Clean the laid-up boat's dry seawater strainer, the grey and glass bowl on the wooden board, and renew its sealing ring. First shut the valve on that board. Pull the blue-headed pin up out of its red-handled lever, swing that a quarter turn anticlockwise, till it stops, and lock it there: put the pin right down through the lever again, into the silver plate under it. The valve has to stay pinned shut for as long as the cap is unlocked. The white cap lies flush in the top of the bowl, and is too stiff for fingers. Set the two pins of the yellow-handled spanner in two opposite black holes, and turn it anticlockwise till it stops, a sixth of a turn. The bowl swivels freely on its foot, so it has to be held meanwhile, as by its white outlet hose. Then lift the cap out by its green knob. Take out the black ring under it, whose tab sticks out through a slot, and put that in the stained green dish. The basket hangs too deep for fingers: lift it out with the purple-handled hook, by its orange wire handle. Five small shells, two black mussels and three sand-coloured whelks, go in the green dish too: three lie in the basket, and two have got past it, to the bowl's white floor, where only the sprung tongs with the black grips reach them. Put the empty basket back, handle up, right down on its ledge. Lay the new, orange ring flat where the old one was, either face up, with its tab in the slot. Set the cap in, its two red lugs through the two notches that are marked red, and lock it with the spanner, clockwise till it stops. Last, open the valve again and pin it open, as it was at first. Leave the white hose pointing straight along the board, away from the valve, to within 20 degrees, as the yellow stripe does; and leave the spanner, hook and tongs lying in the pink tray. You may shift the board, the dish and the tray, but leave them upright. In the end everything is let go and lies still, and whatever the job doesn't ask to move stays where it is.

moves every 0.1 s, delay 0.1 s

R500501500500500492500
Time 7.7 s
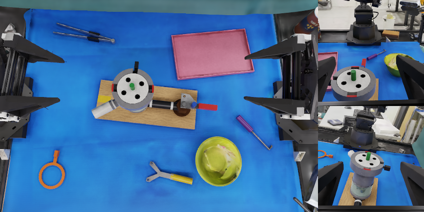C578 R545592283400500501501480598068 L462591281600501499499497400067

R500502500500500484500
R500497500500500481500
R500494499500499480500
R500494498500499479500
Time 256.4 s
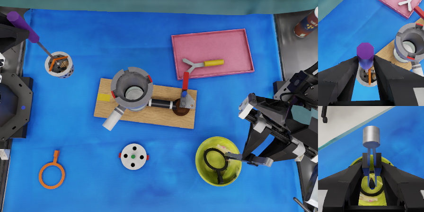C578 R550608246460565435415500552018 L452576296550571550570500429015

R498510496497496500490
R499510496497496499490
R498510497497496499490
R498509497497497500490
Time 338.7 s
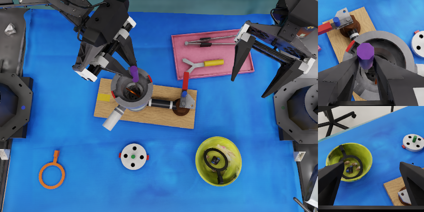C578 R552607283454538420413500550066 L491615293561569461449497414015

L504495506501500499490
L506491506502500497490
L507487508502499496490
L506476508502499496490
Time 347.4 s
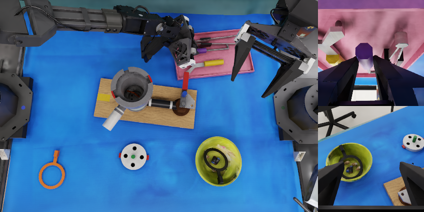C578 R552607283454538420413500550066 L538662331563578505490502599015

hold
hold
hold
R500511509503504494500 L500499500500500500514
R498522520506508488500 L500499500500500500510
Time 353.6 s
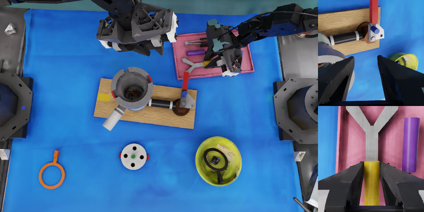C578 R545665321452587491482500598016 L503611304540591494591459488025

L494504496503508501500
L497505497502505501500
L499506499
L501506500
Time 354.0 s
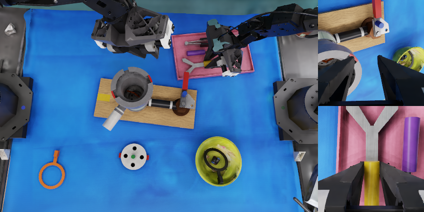C578 R545665321452587491483501598016 L501610302540592494590460481025

L501505501
L502505501
L502505501
L501505502
L501505501
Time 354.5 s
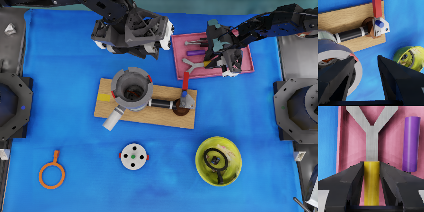C578 R545665320452587491483501598016 L501610302540592494589460480025

L501505501
L501505500
L500503501
hold
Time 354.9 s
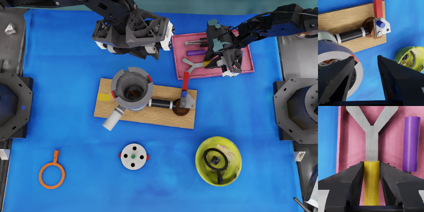C578 R545665320452587491483501598016 L501611302539592494590460480025

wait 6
L492500494502508501500
L485500488505516502500
L479497483507520502500
L477493480507522501500
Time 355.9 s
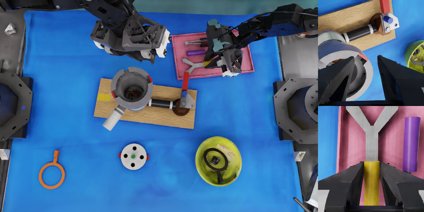C578 R545665320452587491483501598016 L498613300536593492587464467025

L477493481507522500500
L476494482507522500500
L476494482507521500500
L476494481506522500500
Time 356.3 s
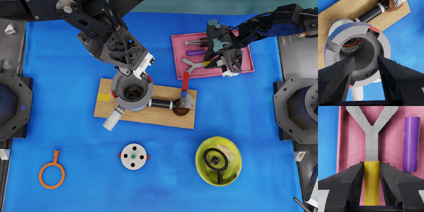C578 R545665320452587491483501598016 L490613294532594491575469442025

L477495482506522500500
L477496482505522501500
L477496482505522500500
L476496481505522500500
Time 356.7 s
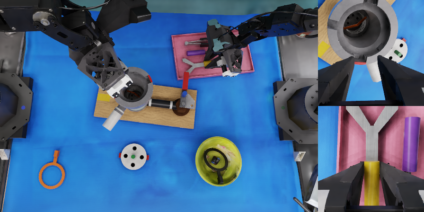C578 R545665320452587491483501598016 L483612288528595489555474421025

L477496482505522500500
L477497481505522501500
L477498482504522501500
L477498482504522500500
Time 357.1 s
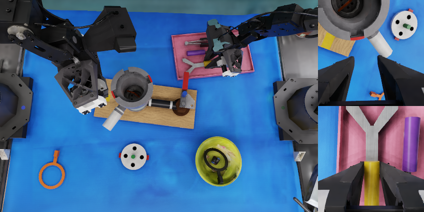C578 R545665320452587491483501598016 L475612281524596487531480407025

L476498482504522500500
L476499481504522500500
L477500482503523500500
L477502482503523500500
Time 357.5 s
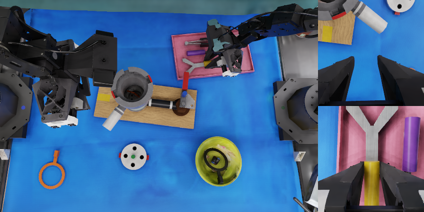C578 R545665320452587491483501598016 L467612275520597486503485401025

L478504482503522500500
L478506482502522500500
L477509483502523501505
L477511484502522501505
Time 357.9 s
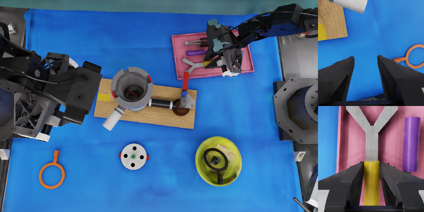C578 R545665320452587491483501598016 L459613269517597484474489404026

L477514484501522502500
L478516485501523502500
L480518487501522501500
L482518486501522500500
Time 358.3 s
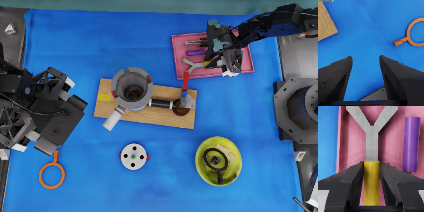C578 R545665320452587491483501598016 L452618265510598482448490415029

L483520486500522500500
L484521487500523501500
L485521488499522500500
L485522488499522500500
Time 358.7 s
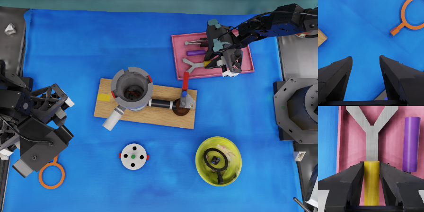C578 R545665320452587491483501598016 L446625261506598481425492434029

L485522487499522500500
L484522487499522500500
L484523487499522500500
L484523488499522500500
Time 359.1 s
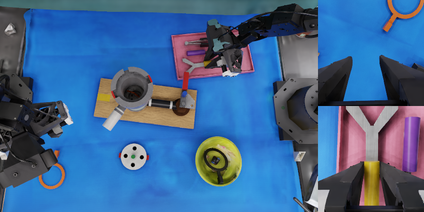C578 R545665320452587491483501598016 L441632257502598479409493458029

L487524487498522499500
L489525487497522499500
L489525487497522499500
L489523489497520499500
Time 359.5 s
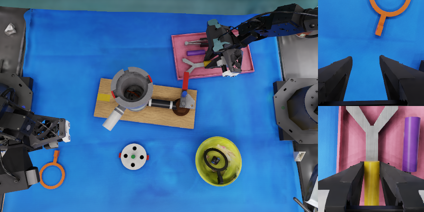C578 R545665320452587491483501598016 L437640253499597477401496487029

L491517492498513500500
L493516494499508501500
L494515495499506501500
L494514495499506501500
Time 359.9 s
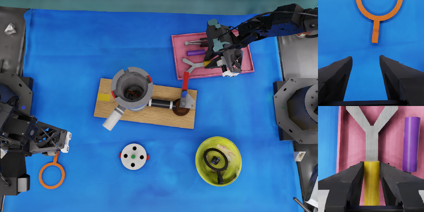C578 R545665320452587491483501598016 L435645251498597475400499504029

L494513496499506502500
L494512496500505502500
L494511497500504502500
L494511497499504502500
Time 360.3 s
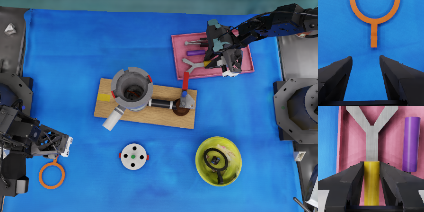C578 R545665320452587491483501598016 L434649250497597475401500512029

L495511497499504502500
L496508498
L496505498
L496504499
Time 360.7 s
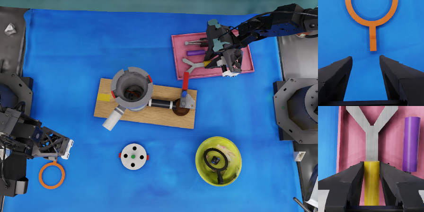C578 R545665320452587491483501598016 L434651249496597474401500516029

L495504499
L495503499
L496503499
L497502499
L498501499
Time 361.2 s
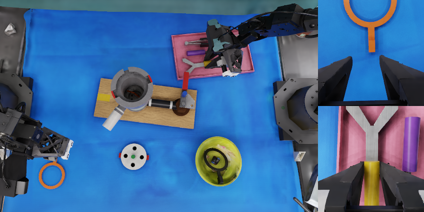C578 R545665320452587491483501598016 L433651249495596474401499516029

hold
hold
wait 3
L494511502501499502500
L490520503502499503500
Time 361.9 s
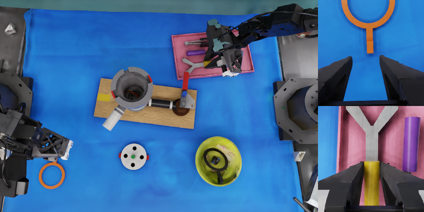C578 R545665320452587491483501598016 L432652249494596474401498516029

L491518503501499503500
L495516501
L498516501
L499515500
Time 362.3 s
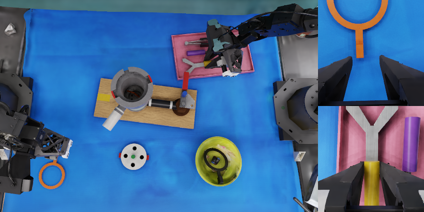C578 R545665320452587491483501598016 L429658249491596475401494515029

L500509501
L501508500500500499500
L502508500
L502509500500501498500
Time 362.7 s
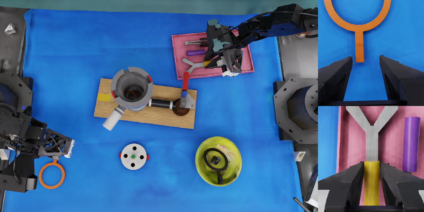C578 R545665320452587491483501598016 L430662249491596475401494514029

L502508500
L502507499499501498500
L503504499499501497500
L504502499499500497500
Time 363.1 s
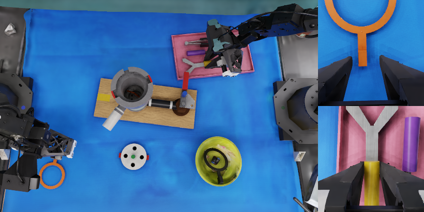C578 R545665320452587491483501598016 L430665249493596475401496514029

L503501499
hold
hold
hold
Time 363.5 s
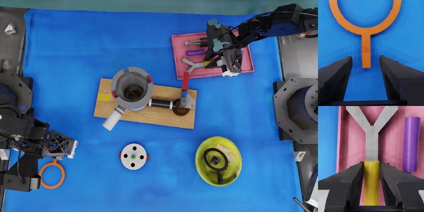C578 R545665320452587491483501598016 L431665249495596474401498513029

hold
hold
hold
hold
L500500501500501500471
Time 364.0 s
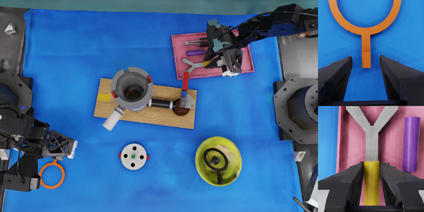C578 R545665320452587491483501598016 L431665249495596474401498514029

L500500501500500500471
L500500500500500500484
L501499500500500500493
L501499500500499500493
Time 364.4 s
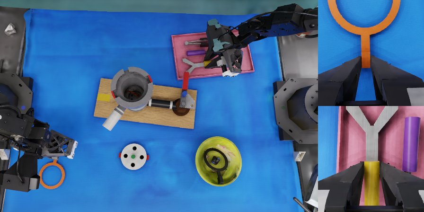C578 R545665320452587491483501598016 L431665249495596474401498515008

L501500500500500500493
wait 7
L508476501500498497493
L515452503499496495493
L520438509500494496493
L521436516501492498493
L523437522503490499493
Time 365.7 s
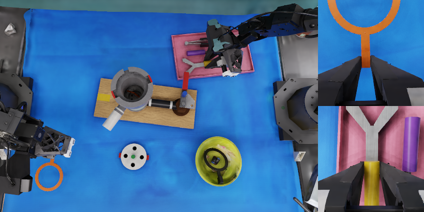C578 R545665320452587491483501598016 L435651250498597474401501511008

L524437524503490499493
L524437524503490499493
L524437525502490499493
L526439527502490499493
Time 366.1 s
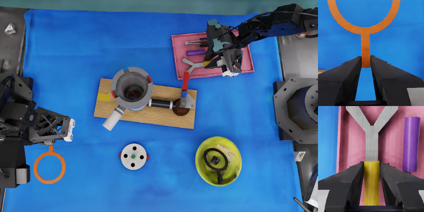C578 R545665320452587491483501598016 L442630258499598478400500501008

L528440529502489499493
L528454530502490499493
L527468530502491500493
L526476531502492501493
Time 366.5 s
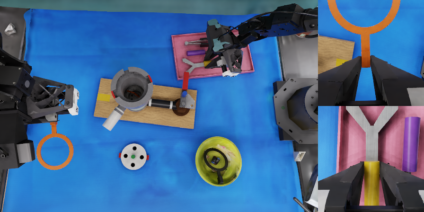C578 R545665320452587491483501598016 L451612267501598481401499490008

L527484532502493501493
L528489534502494501493
L529493534501493501493
L530494534501493500493
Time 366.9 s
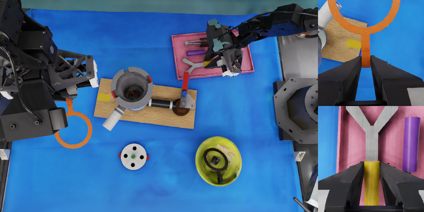C578 R545665320452587491483501598016 L460608278500599484402497482008

L530496534502493499493
L531496533502494498493
L521496523501496498493
L522495524501495498493
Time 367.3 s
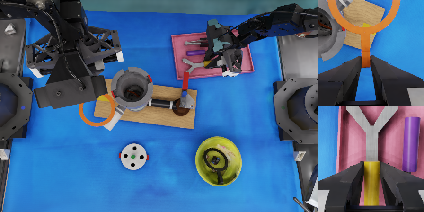C578 R545665320452587491483501598016 L470608289499599485403496475008

L524495527501495498493
L526495529502495498493
L522495525501495498493
L516500519501496498493
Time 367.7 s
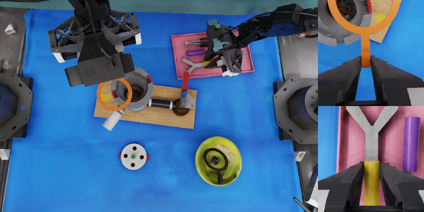C578 R545665320452587491483501598016 L478609297500599487405496470008

L512504515501496497493
L510505512501497497493
L508504511501497497493
L507503509501498498493
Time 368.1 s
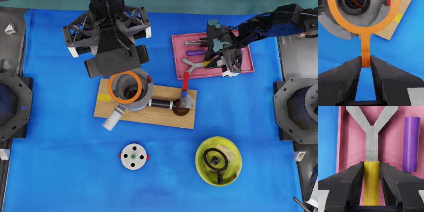C578 R545665320452587491483501598016 L481612301500599487406496467008

L506501508501498497493
L505500508500498497493
L505500508500497497493
L504501508501497498493
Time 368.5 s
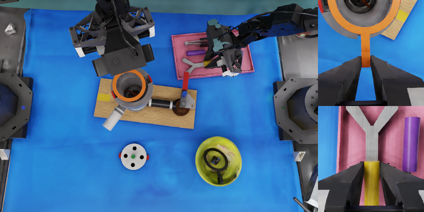C578 R545665320452587491483501598016 L483614302501599488406497466008

L504499506
L502497505
L501495504
L501494503
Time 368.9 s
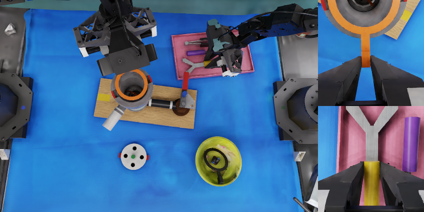C578 R545665320452587491483501598016 L484616303501599488406497466008

L501494503
L501494503
L500494503
L500495502
L500495501
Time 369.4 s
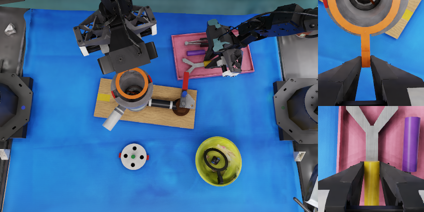C578 R545665320452587491483501598016 L484616304501599488407497464008

L500495500
L501496499
L501497500
hold
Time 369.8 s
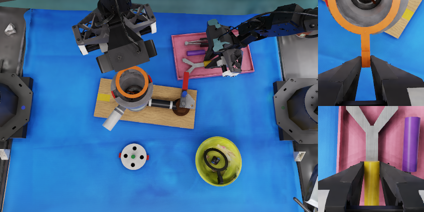C578 R545665320452587491483501598016 L484615304502599489407498464008

hold
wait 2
L498504499499499500493
L496508499
L495508499
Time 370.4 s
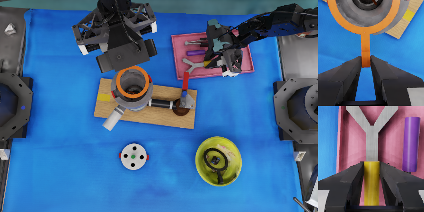C578 R545665320452587491483501598016 L484615304504599488407499464008

L496507500
L496510499
L496513499499499502493
L496513498
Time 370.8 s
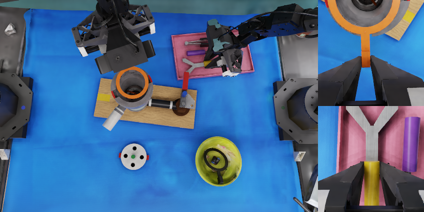C578 R545665320452587491483501598016 L484616304504599488407499463008

L496513498499500503493
L496511498
L499512498
L500513497500500501493
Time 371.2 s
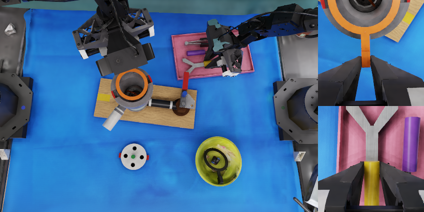C578 R545665320452587491483501598016 L484618304504599488407499463008

L500514497
L499512497
L498510496
L498509496
